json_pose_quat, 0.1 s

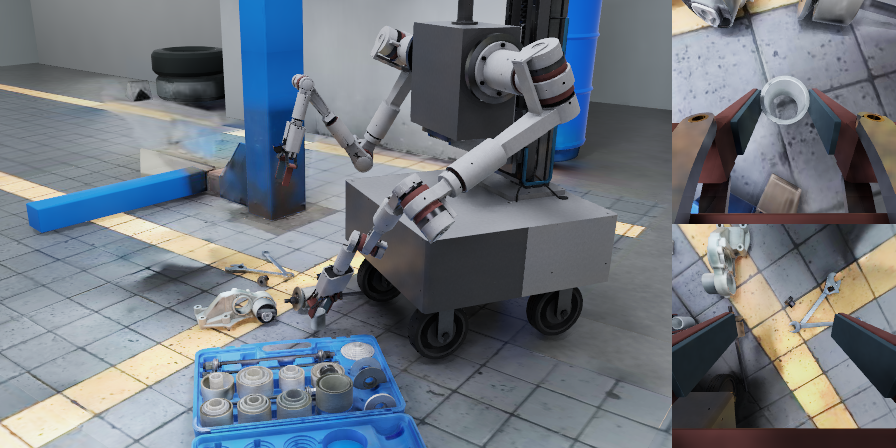R 396 -402 360, 28 1 -96, -1 -100 -1, 78. L 391 -45 76, 14 -49 -86, -96 -28 0, 42. Camera 935 1620 980, -32 -88 -34, -94 34 0
{"right": {"position": [0.396, -0.402, 0.360], "rotation": [0.006, -0.990, 0.007, -0.144], "gripper": 0.078}, "left": {"position": [0.391, -0.045, 0.076], "rotation": [0.161, 0.770, -0.580, 0.212], "gripper": 0.042}}

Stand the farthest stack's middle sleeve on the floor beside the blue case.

{"right": {"rotation": [0.005, -0.990, 0.007, -0.143]}, "left": {"position": [0.391, -0.045, 0.062], "rotation": [0.162, 0.769, -0.582, 0.212], "gripper": 0.031}}
